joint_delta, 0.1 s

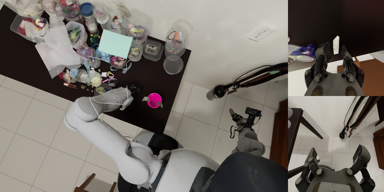R joints -89 -80 92 -127 -78 -2 64, 454 -246 192, 80 10 -59, 13 -99 0, 121. L joints 134 20 -88 -108 -2 3 -31, 238 446 44, 0 0 -100, -37 -93 0, 35. Camera 157 284 1151, 15 6 -99, 40 -92 0

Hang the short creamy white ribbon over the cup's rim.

L555505461518498501514501
